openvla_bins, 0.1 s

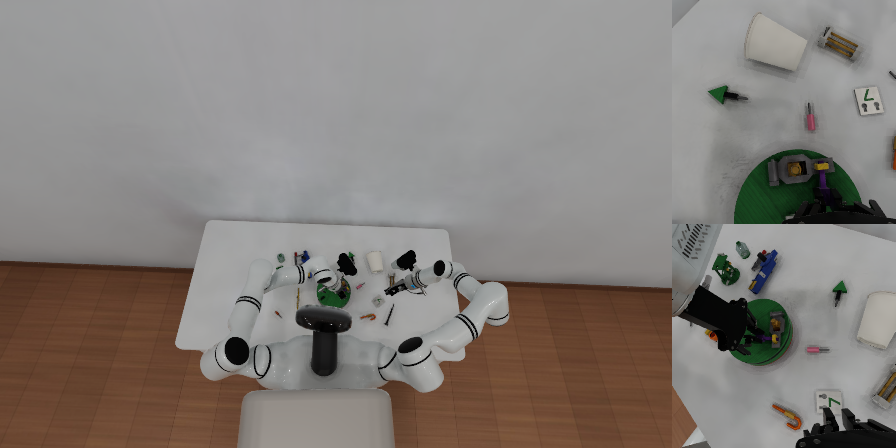R 209 261 1383, -45 36 82, 69 -44 57, 13. L 21 279 1451, 20 38 90, 52 74 -43, 11. Camera 1473, 1 -50 -86

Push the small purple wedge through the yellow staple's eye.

128 128 128 128 128 128 59 129 127 128 128 126 126 0
